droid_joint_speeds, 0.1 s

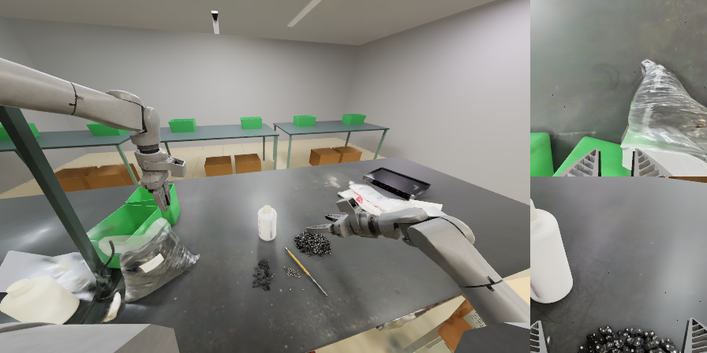R joints -84 -35 12 -130 16 -61 38, 390 -216 172, 63 44 -64, 58 -82 0, 119. L joints -70 56 154 -101 -31 35 -64, 372 424 288, 5 13 -99, -98 -17 -7, 26. Base. Camera -107 28 693, 87 0 -49, 0 -100 1

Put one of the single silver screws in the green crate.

[0.00, 0.00, 0.00, 0.00, 0.00, 0.00, 0.00, 0.00, 0.01, -0.08, -0.14, -0.36, -0.22, 0.35, 0.23, 0.77, 0.000, 0.000, 0.00]
